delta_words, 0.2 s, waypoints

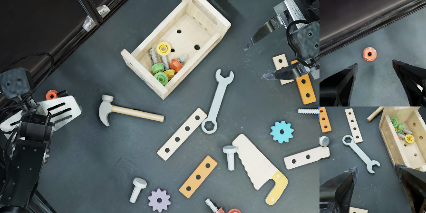R 194 614 122, -68 66 -33, -52 -11 85, 59. L -250 694 46, -18 87 46, 93 0 37, 58. Camera 763, 0 100 5, 100 0 0

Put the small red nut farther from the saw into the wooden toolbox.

R right 0 L left 5 down 5 near 6 tipaway 0 open 1
